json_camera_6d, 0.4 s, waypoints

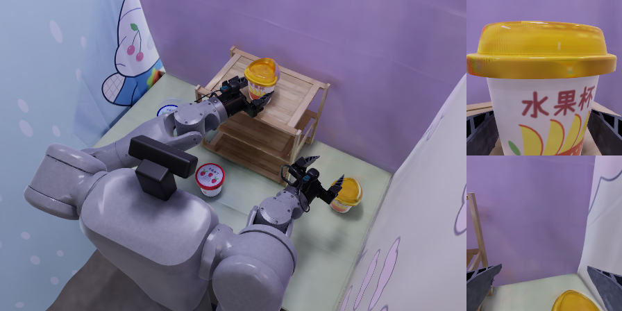R 266 33 1031, 71 -48 52, 70 60 -39, 82. L 86 -197 1077, 79 -49 38, 62 65 -44, 71. Camera 1107, 0 -56 -83
{"right": {"position": [0.266, 0.033, 1.031], "rotation": [0.122, -0.634, -0.763, 0.697, 0.602, -0.389], "gripper": 0.082}, "left": {"position": [0.086, -0.197, 1.077], "rotation": [0.032, -0.582, -0.812, 0.616, 0.651, -0.443], "gripper": 0.071}}

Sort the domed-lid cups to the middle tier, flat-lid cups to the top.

{"right": {"position": [0.282, 0.141, 1.092], "rotation": [0.072, -0.637, -0.767, 0.826, 0.469, -0.312], "gripper": 0.082}, "left": {"position": [0.025, -0.140, 1.006], "rotation": [0.025, -0.581, -0.814, 0.695, 0.595, -0.403], "gripper": 0.067}}
